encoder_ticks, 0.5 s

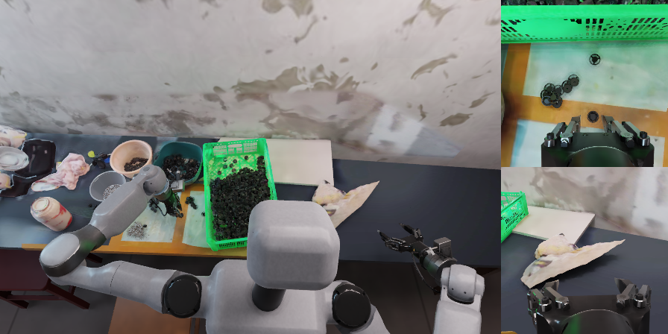R joints -131 53 109 122 50 -34 -52, 298 -452 165, 76 31 -57, 36 -93 -2, 88. L joints 140 11 -99 -104 -16 30 71, 394 362 17, 3 -14 -99, -99 -14 -1, 33. Camera -154 25 1205, 56 3 -83, 5 -100 -1
561,2648,3284,3431,2621,1665,1457,88,3638,2176,926,861,1861,2386,2854,33

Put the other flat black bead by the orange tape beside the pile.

561,2648,3284,3431,2621,1665,1457,87,3646,2181,930,865,1857,2384,2846,0
